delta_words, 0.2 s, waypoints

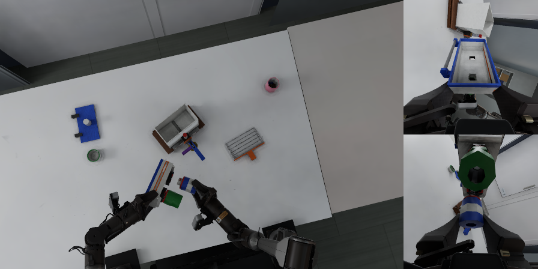R -30 1330 12, -67 23 70, 17 -88 45, 45. L -168 1269 -25, 71 46 54, 23 -87 44, 76. Camera 1499, 0 99 15, 100 0 0

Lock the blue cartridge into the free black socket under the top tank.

R left 2 up 9 away 1 tipaway 1 cw 1 tipleft 2 close 45 L right 0 tipaway 0 close 41
